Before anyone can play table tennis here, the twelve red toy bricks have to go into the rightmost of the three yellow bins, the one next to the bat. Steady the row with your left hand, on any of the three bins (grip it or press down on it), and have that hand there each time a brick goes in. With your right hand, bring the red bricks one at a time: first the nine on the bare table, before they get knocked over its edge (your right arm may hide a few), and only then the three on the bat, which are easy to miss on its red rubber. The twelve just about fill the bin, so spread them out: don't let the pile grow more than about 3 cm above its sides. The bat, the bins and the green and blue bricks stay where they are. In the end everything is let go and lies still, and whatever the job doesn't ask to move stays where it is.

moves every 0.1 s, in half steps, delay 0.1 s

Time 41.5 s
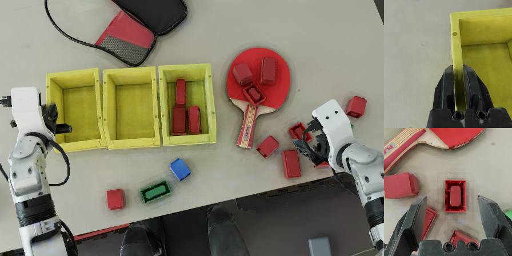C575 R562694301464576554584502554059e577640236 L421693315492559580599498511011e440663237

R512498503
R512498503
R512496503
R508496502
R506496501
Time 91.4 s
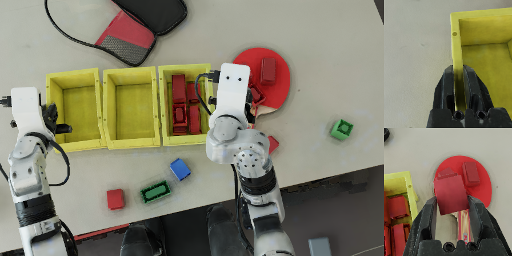C575 R522672319521557580598488482034e533669258 L421693315492559580599499511011e440663237

R423476480506488491490
R423494480506486491490
R424510481506484491490
R426518483506484491490
R441512487505486495490e474508481
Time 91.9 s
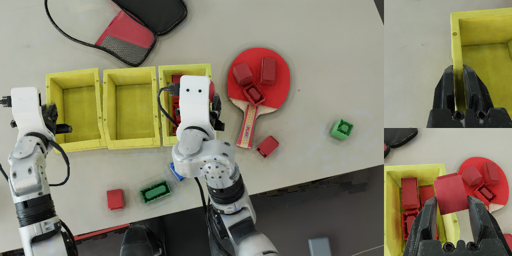C575 R506672315517553583598484490034e521670255 L421693315492559580599499511011e440663237

R463522491503490497490e487514480
R483528496503492497490
R486530497505492497490
R480524497504492499490
R478518496504492501490
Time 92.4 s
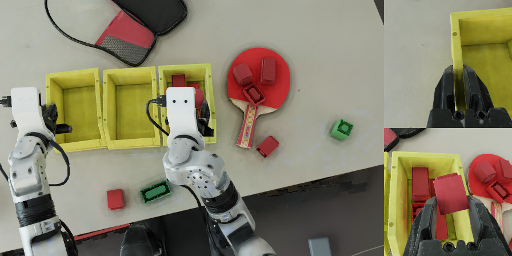C575 R502679314514552584598482495034e521673251 L421693315492559580599499511011e440663237

R482514497502494500490
R485514496502494500490e495508488
R485514496502494499490e493508488
R486514497
R484508498
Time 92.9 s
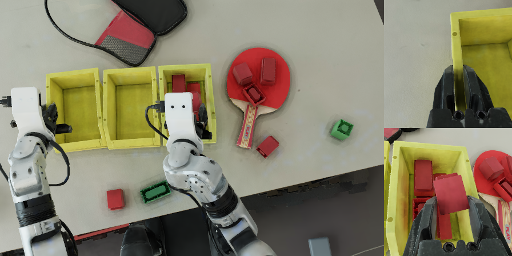C575 R502683314513551585598481496034e523675249 L421693315492559580599499511011e440663237

R483506496
R486502497
R486498497
R486498497
R486498497
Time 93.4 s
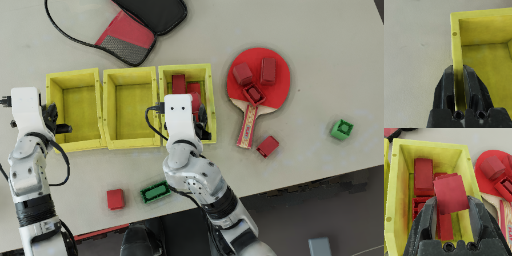C575 R501684314513551585598481496034e523676249 L421693315492559580599499511011e440663237

R486498497
R490498498
R492498498
R494498499
hold
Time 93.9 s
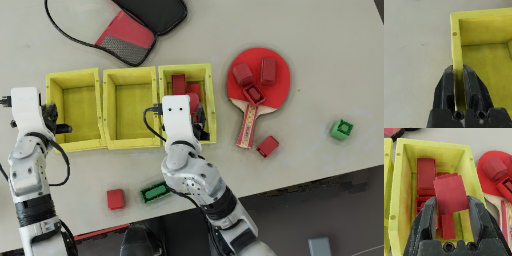C575 R500684313512550585598481498034e523676248 L421693315492559580599499511011e440663237

hold
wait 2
R505506497496496491490
R508516492490492481490
R509524488487490478490
R507526489488492481490
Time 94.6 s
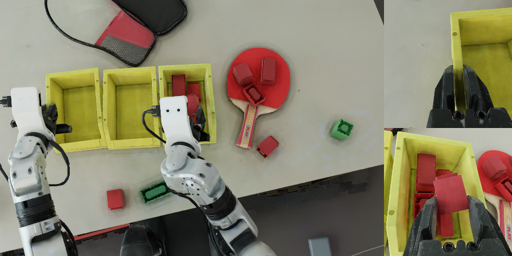C575 R501686312513552584597475501034e523676249 L421693315492559580599499511011e440663237

R504522491491494485490
R504518493495496488490
R505518495496498493490
R505522497497500495490
R505524497
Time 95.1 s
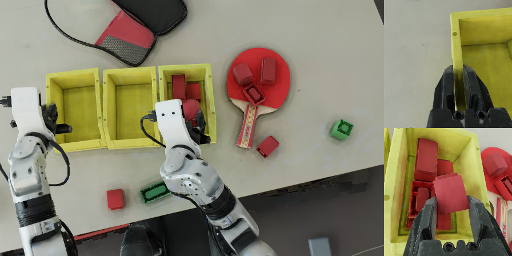C575 R501689311514554583594467506034e523676249 L421693315492559580599499511011e440663237

R504520499497500497490
R504512499499500498514
R504508499499500498508
R504504499500500500506
R504504499
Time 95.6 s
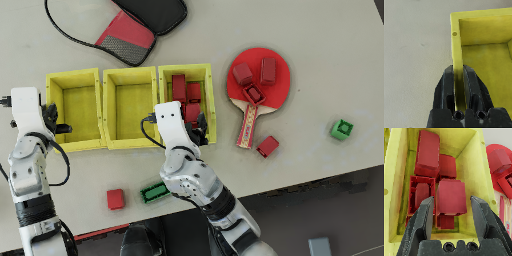C575 R501691311515555582594466506042e524676248 L421693315492559580599499511011e440663237

R504504499
R504504499
R504504499
hold
hold
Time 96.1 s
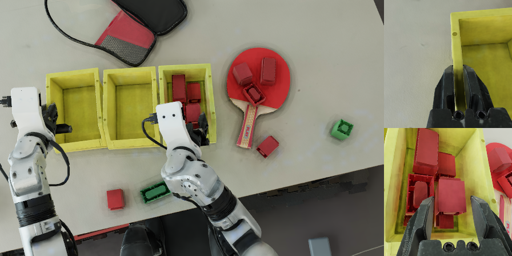C575 R501692311515555582594466506042e525676248 L421693315492559580599499511011e440663237

hold
R500468500506490501500
R498434500512478503500
R498426500518466503529
R494436499519460505529
R505454495515456506517
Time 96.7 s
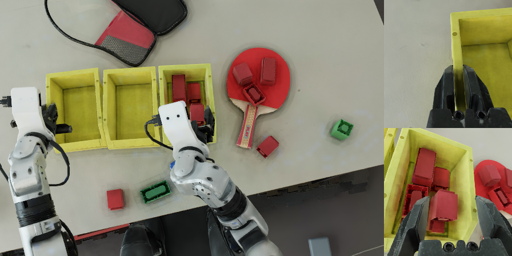C575 R502684311506550586593466513053e528676250 L421693315492559580599499511011e440663237

R511468488508454508500
R536482487498454510500
R550492484490456514500e634454483
R565500481482462514500e630444469
R563504479478466515500
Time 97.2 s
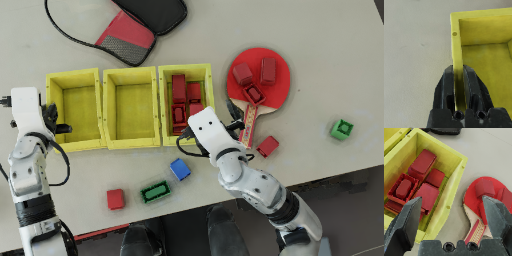C575 R512679309474548584584468544070e553670249 L421693315492559580599499511011e440663237

R547500487482476514500
R552500489483486510500
R562508485478492507500
R572512483476494504500
R571512481477498502500
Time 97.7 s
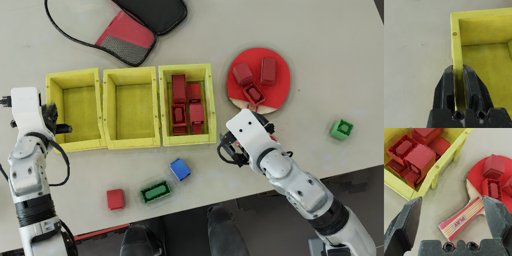C575 R524684303459561567576483562070e570660241 L421693315492559580599499511011e440663237

R571514479475502500500
R570514479476506498500
R562510483481504501500
R552506489489500503500
R546500497495500503500
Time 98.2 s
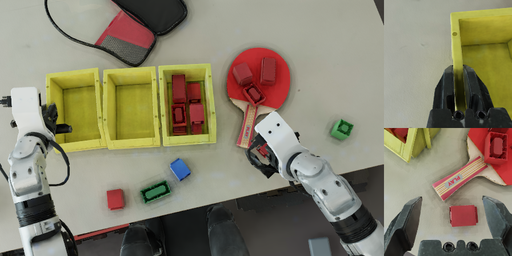C575 R536690296458574553575495566070e575653235 L421693315492559580599499511011e440663237

R540494504498500500500
R536494505
R534494505500502498500
R530494506500502500500
R529492507
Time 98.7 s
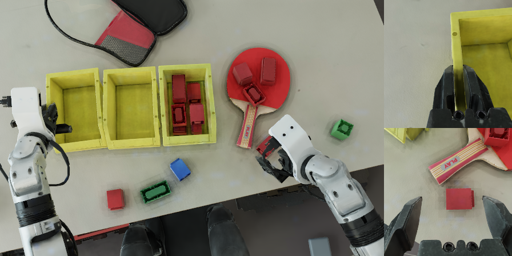C575 R542692293455576547573501568070e577650232 L421693315492559580599499511011e440663237

R530494506500502498500
R530496504500502498500
R525492508
R520490509
R515488512503504497500
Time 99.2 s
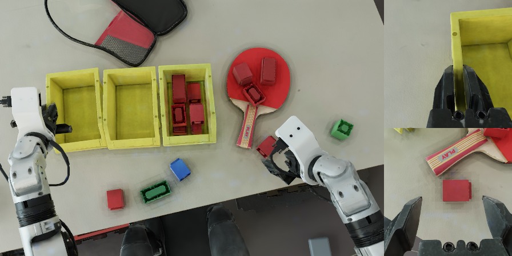C575 R545693292454577545572503569070e577649231 L421693315492559580599499511011e440663237

R515488512503504497500
R516490510502506499500
R515494508502506499500
R510492509
R507494506
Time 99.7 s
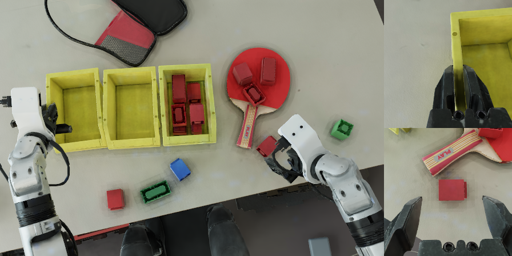C575 R546692293455577546573502569070e578648231 L421693315492559580599499511011e440663237

R503498503
hold
hold
hold
R492524506
R486548513
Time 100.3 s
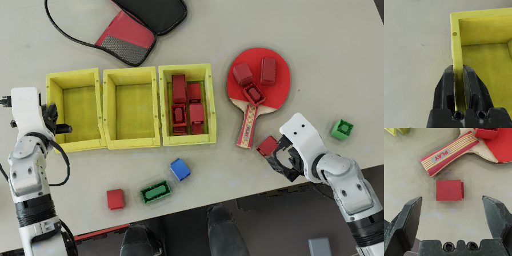C575 R546692293456576547574501568070e577649231 L421693315492559580599499511011e440663237

R484558514
R487556509
R490546508
R490540506
R493524502499498498460
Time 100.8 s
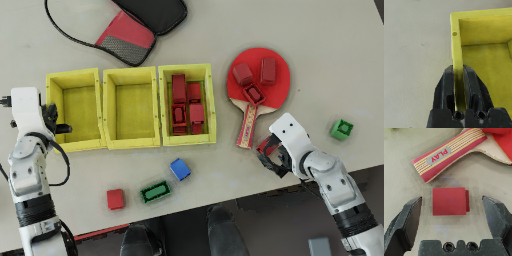C575 R543702296456576547574502567070e575655234 L421693315492559580599499511011e440663237

R494512500500498498460
R496504501500498500460
R496502501500498500460
R494502499500498500460
R494502499500498500460
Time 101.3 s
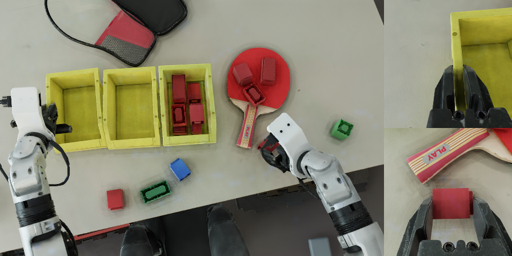C575 R543704297456577547574501567042e574656235 L421693315492559580599499511011e440663237

R494462499507500506490
R496422499512506511490
R485392511521512516490
R471384524526516519490
R458404535526520519490
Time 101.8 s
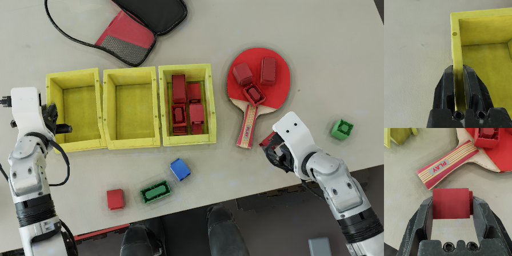C575 R542693297455571554577500564042e576654233 L421693315492559580599499511011e440663237

R451422539525524517490
R440448540519526513490
R436464539516528510490
R452486525509520506490
R448498518501520502490
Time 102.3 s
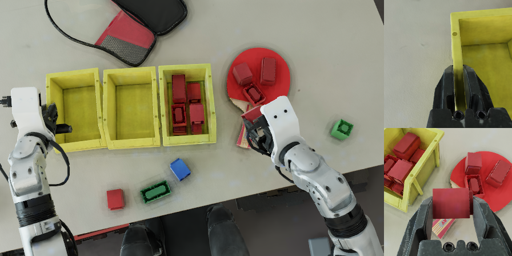C575 R531678307460554574587498549042e570660239 L421693315492559580599499511011e440663237

R441496520500524500490
R443496512498516501490
R445504506494516499490
R440504509492522498490
R441502504492514500490
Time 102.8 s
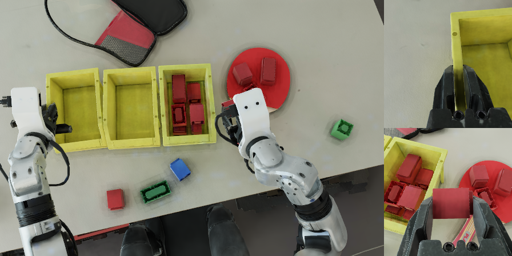C575 R519676312472552580594499533042e559667248 L421693315492559580599499511011e440663237

R452508500489514495490
R455508499489516495490
R440506499490512498490
R457506499492510498490
R467510500494510499490
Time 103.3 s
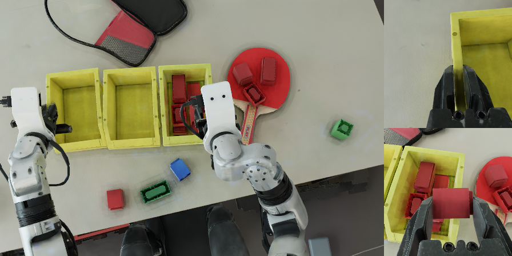C575 R508676313483558580598499521042e544669255 L421693315492559580599499511011e440663237

R471512499496510499490
R473510499500508500490
R479506501502508499490
R477504500502506499490
R477504500500506500490
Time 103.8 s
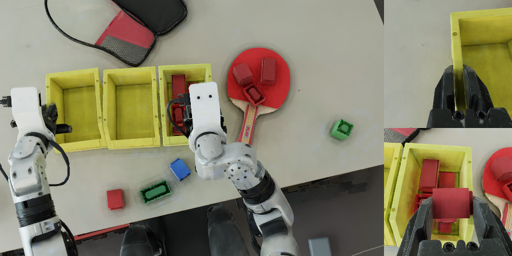C575 R504679313490560579599500513042e538671256 L421693315492559580599499511011e440663237

R477504500500506500490
R479502501
R484498500
R487494501
R486492498
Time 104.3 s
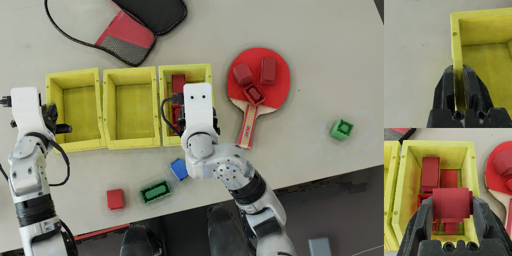C575 R503682313494562579600499508042e535671255 L421693315492559580599499511011e440663237

R486490498
R486490498
R486490498
R490494499
R494496499
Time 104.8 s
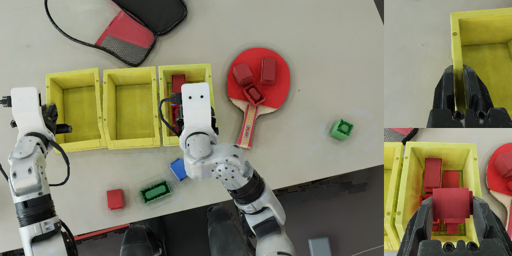C575 R502681313494561579600499509042e535671256 L421693315492559580599499511011e440663237

R496496499
hold
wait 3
R504508501500502500490
R506514500
R510518501
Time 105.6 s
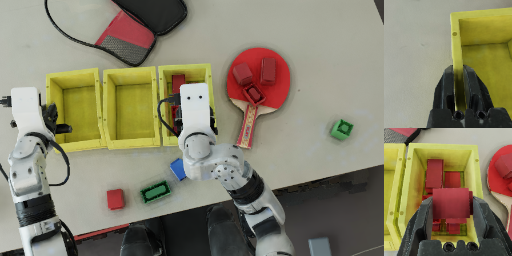C575 R501680313493560579600499509042e535671256 L421693315492559580599499511011e440663237

R511516499500504498490
R510516501
R506518500
R506522500
R506518500
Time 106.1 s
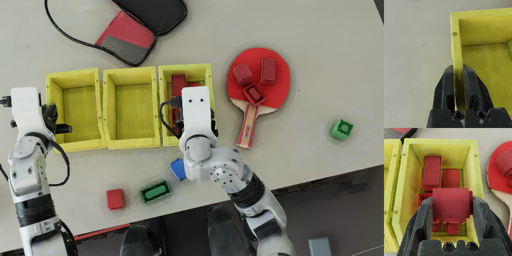C575 R502683313494560580600500508042e536672254 L421693315492559580599499511011e440663237

R506512500498502500522
R508508500498502500522
R506508500498502500519
R506508500
R506508500
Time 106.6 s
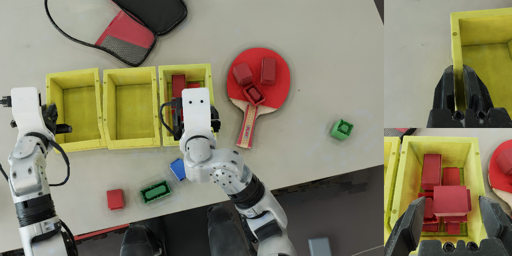C575 R502684313494560580600500508062e536673254 L421693315492559580599499511011e440663237

R506506500
R504504501
hold
hold
hold
